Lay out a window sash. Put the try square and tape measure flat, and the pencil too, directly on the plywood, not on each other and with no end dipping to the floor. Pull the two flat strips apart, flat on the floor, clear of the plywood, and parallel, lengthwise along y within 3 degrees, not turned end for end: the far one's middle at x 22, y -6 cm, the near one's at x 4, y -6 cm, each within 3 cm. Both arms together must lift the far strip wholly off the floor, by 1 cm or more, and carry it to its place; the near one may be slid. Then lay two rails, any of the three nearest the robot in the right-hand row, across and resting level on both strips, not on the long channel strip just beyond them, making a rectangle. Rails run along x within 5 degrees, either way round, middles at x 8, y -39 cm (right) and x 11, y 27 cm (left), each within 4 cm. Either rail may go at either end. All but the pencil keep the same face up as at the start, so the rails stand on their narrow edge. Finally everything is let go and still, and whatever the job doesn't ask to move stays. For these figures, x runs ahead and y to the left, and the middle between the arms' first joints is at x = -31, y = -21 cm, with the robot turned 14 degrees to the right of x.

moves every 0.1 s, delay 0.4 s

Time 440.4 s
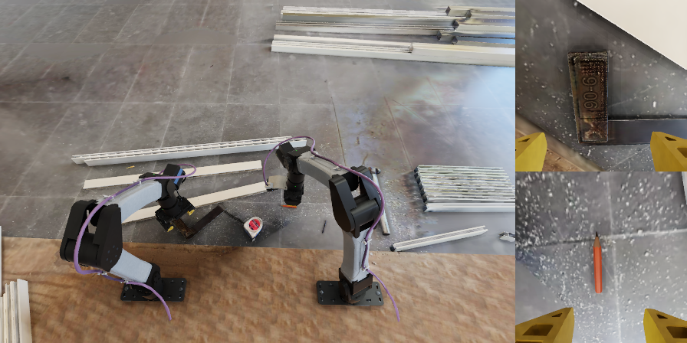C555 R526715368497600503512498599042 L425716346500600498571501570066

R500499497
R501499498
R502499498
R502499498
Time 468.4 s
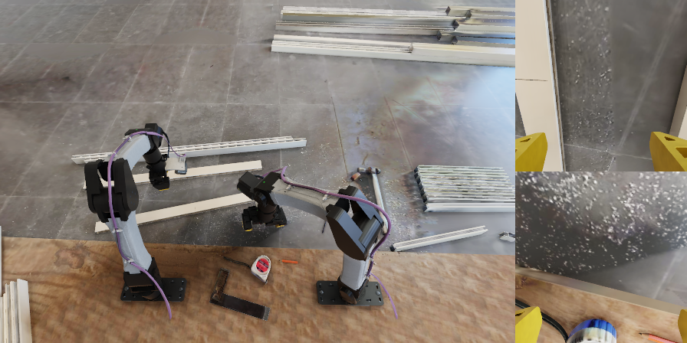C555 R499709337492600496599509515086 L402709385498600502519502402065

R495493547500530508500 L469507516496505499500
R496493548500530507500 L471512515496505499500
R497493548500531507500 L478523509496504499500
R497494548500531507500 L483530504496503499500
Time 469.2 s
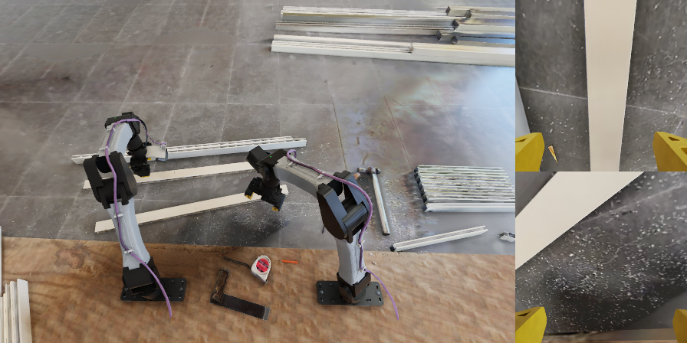C555 R499709361483599499590515458080 L381711400498600502515502401070

R500494548500531507500 L496503503
R501494547500531507500 L497504502
R502495548500531507500 L497504502
R504495546499531506500 L499503503
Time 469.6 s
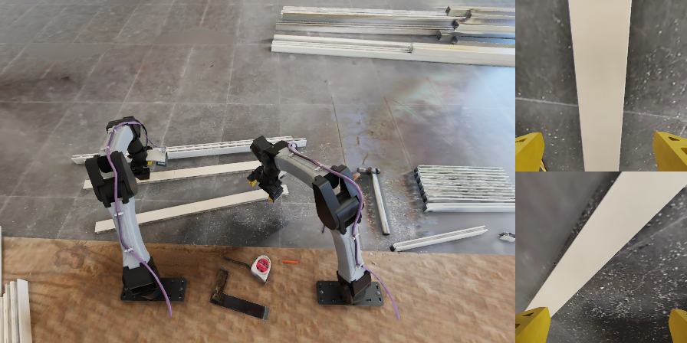C555 R498710373480598502573517434074 L380715400499600498513499401070

R504496546499531506495 L500502503
R505496545498531506495 L500500502
R506501540497528504500
R507504534496524503500
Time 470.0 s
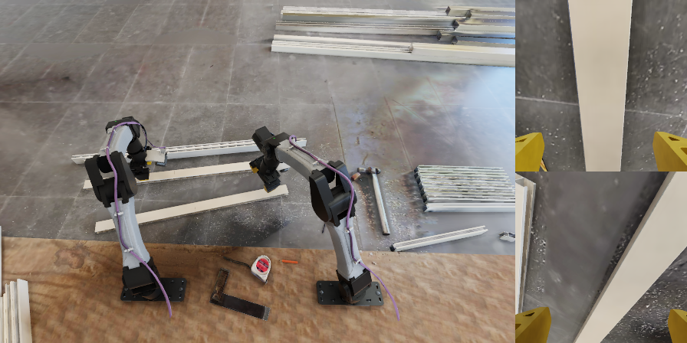C555 R497709386476597508551520416074 L380716400499600498512498401070

R508507526496520502500
R509506517496515501500
R509506513497510500500
R508506512499507499500
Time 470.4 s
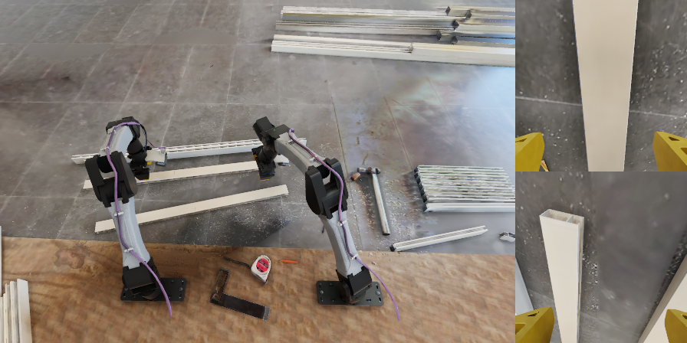C555 R495709399473595515526523406069 L379716400498600499512499401070

R508507512499505499500
R508507511499504499500
R508507511500504499500
R509506511500503499500
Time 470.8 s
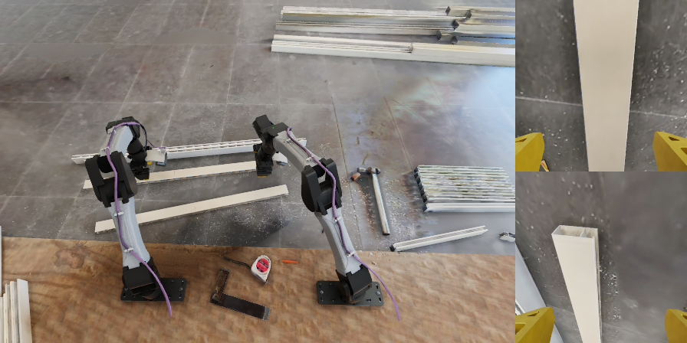C555 R495712404473595516514520403069 L379716401498600499512499401070

R509506511500503499500
R509505511500503499500
R510504508500503499500
R510501507500503499500
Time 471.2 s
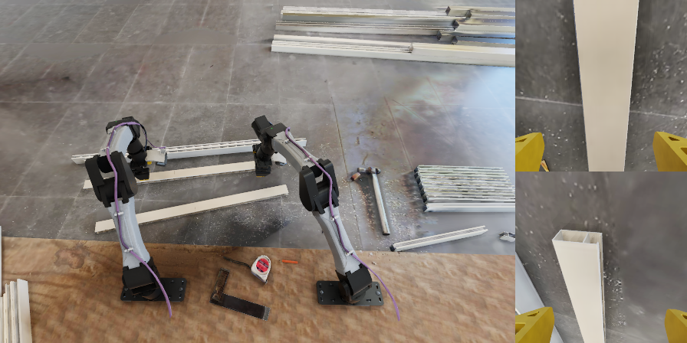C555 R494714406473595515513519403069 L379716401499600499512499401070

R510499506500503499500
R509499507500503499500
R509499506500503499500
R509500505
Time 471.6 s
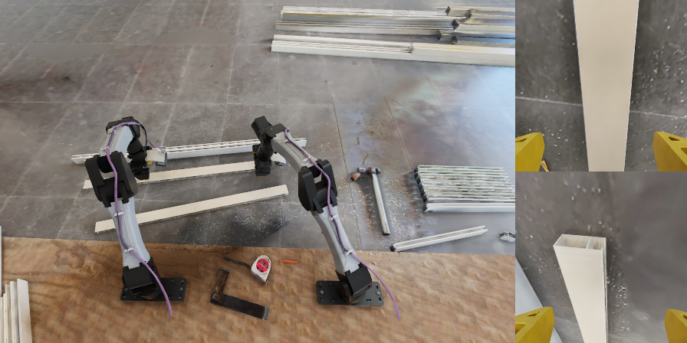C555 R494716407473595515513519403069 L379716401499600499512499401070

R507501502
R504501501
hold
hold
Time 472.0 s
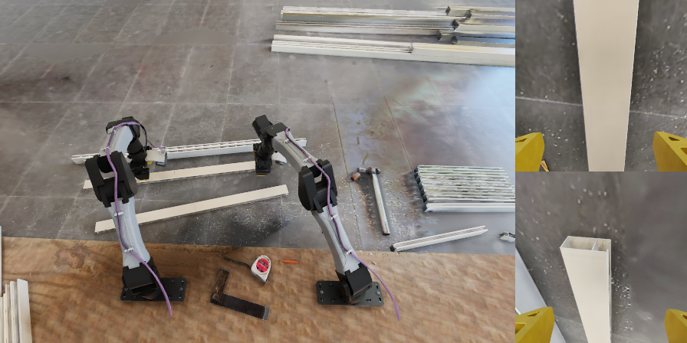C555 R495715408473595516511520403069 L379716401499600499512499401070

hold
hold
hold
hold
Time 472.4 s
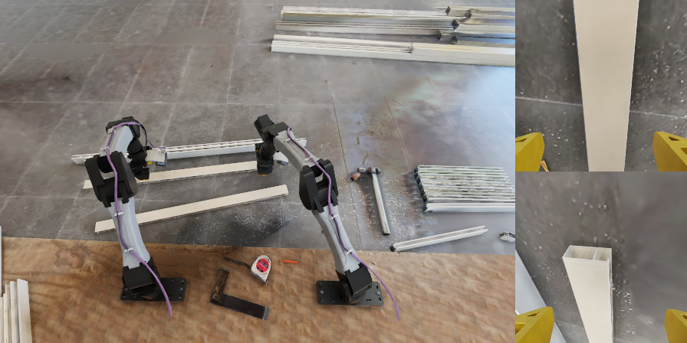C555 R496716409474595516510519402069 L379716401499600499512499401070

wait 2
L500509497
L500517495500499500500
L500515496
L498510503503499501500
L497505508505499501500
L497507507505499501500
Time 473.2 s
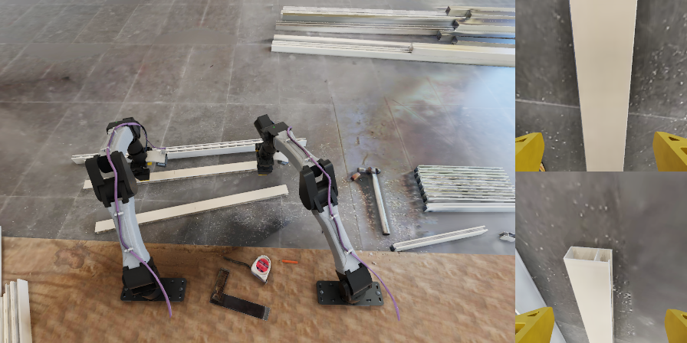C555 R496716409475595516510519402069 L380719399499600498512498401070

L497507505504499501500
L497505505503499501500
L497503506503499501500
L497504505503499501500
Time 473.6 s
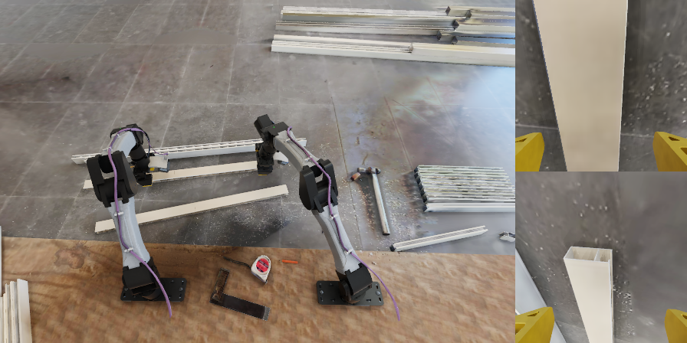C555 R496716409475595516510519402069 L380724398499600496512496401070

L498507503
L498506502
L498502503
L498500504
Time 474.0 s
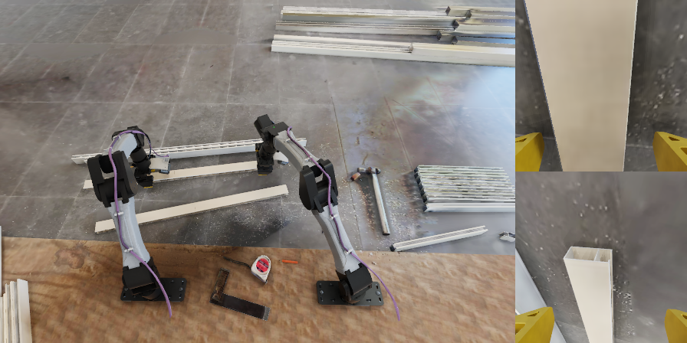C555 R496716409475595516510519402069 L380727398499600498512498401070

L498500502
L498500502
L498500502
L498500501
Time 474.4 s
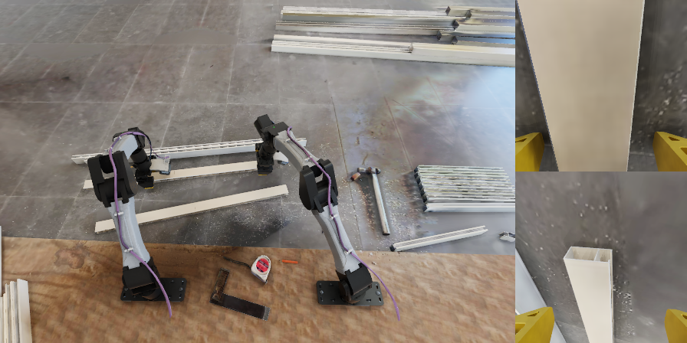C555 R496716409475595516510519402069 L380728398499600499512499401070

hold
L499500501500499500460
L499500500500499500460
L499500500500499500460
L499500500500499500461
